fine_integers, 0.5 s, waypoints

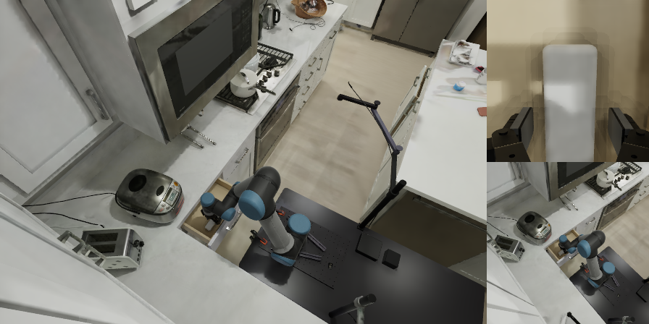R 475 130 -149, 0 -1 -100, -100 2 0, 56. Camera -21 605 1434, 29 -49 -82, -86 -50 0
47471,12976,-14870,21982,-22402,79,5597

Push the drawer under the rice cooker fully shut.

43964,14018,-1250,22252,-23034,2122,3517
